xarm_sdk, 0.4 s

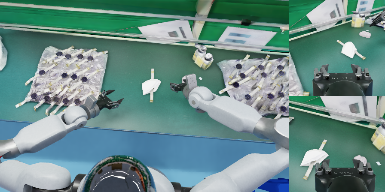R 568 -187 136, 60 22 -77, 35 -94 0, 69. L 476 122 110, 65 -51 -57, -61 -79 1, 69. Camera 35 -37 1246, 36 2 -93, 8 -100 1
right.set_servo_cartesian([568.2, -186.9, 135.7, -179.9, -40.0, 20.3])
right.set_gripper_position(577)
left.set_servo_cartesian([476.0, 122.3, 109.6, 179.3, -55.2, -37.4])
left.set_gripper_position(573)

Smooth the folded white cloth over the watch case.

right.set_servo_cartesian([568.3, -187.2, 136.0, -179.9, -40.0, 20.3])
right.set_gripper_position(585)
left.set_servo_cartesian([477.6, 121.1, 113.4, 179.7, -55.8, -37.6])
left.set_gripper_position(587)
